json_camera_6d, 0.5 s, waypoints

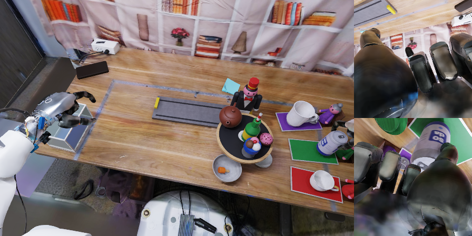R 628 85 856, -33 49 81, -9 83 -55, 58, tips 39 -134 242, 38 -206 242, 36 -145 142, 59 -145 137, 72 -151 118. L -289 -23 747, 46 20 87, -16 -94 30, 57, tips -50 140 227, -49 209 224, -21 160 127, 2 159 126, 18 171 111. Camera 884, 0 -55 -84
{"right": {"position": [0.628, 0.085, 0.856], "rotation": [0.941, 0.250, 0.228, -0.089, 0.833, -0.547], "gripper": 0.058, "thumb": [0.039, -0.134, 0.242], "index": [0.038, -0.206, 0.242], "middle": [0.036, -0.145, 0.142], "ring": [0.059, -0.145, 0.137], "little": [0.072, -0.151, 0.118]}, "left": {"position": [-0.289, -0.023, 0.747], "rotation": [-0.876, 0.273, 0.398, -0.159, -0.942, 0.297], "gripper": 0.057, "thumb": [-0.050, 0.140, 0.227], "index": [-0.049, 0.209, 0.224], "middle": [-0.021, 0.160, 0.127], "ring": [0.002, 0.159, 0.126], "little": [0.018, 0.171, 0.111]}}

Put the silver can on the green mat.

{"right": {"position": [0.626, 0.095, 0.870], "rotation": [0.940, 0.253, 0.228, -0.089, 0.829, -0.552], "gripper": 0.014, "thumb": [0.039, -0.134, 0.242], "index": [0.038, -0.206, 0.242], "middle": [0.036, -0.145, 0.142], "ring": [0.059, -0.145, 0.137], "little": [0.072, -0.151, 0.118]}, "left": {"position": [-0.289, -0.023, 0.747], "rotation": [-0.876, 0.275, 0.396, -0.161, -0.941, 0.297], "gripper": 0.060, "thumb": [-0.050, 0.140, 0.227], "index": [-0.049, 0.209, 0.224], "middle": [-0.021, 0.160, 0.127], "ring": [0.002, 0.159, 0.126], "little": [0.018, 0.171, 0.111]}}
